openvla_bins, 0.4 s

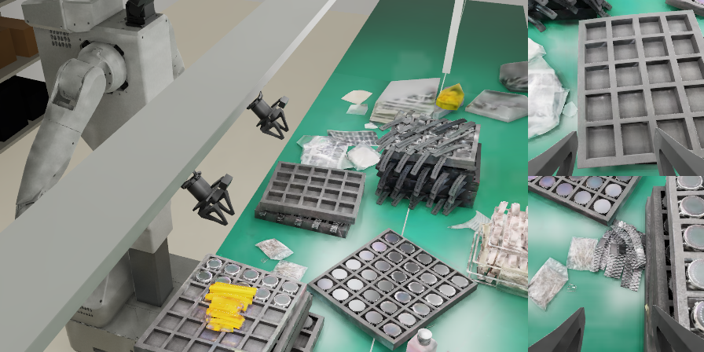R -108 121 1759, 68 71 19, -34 53 -78, 52. L 71 -158 2164, 68 71 20, -34 54 -77, 59. Base. Camera 1337, 0 -83 -56

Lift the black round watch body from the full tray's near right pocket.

128 128 128 128 128 128 149 128 128 128 128 128 128 170 143 136 128
